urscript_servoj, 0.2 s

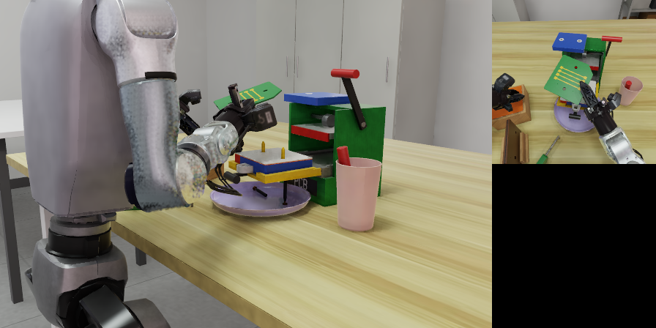R joints -3 -15 41 -17 88 -17 9, 294 8 201, 84 46 29, -34 2 94, 3. L joints -25 78 -31 -3 -61 33 -17, 328 229 106, 63 -32 -70, 52 85 7, 23. Camera -265 -676 291, 61 76 -22, 78 -62 0
servoj([-0.0578, -0.2577, 0.7151, -0.2910, 1.5434, -0.2893, 0.1636]) # right
rq_move(247) # right
servoj([-0.4389, 1.3531, -0.5328, -0.0566, -1.0560, 0.5761, -0.3029]) # left
rq_move(186) # left

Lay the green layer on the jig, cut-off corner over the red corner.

rq_move(255) # right
servoj([-0.4514, 1.3268, -0.5408, -0.0147, -1.0205, 0.5520, -0.2879]) # left
rq_move(183) # left
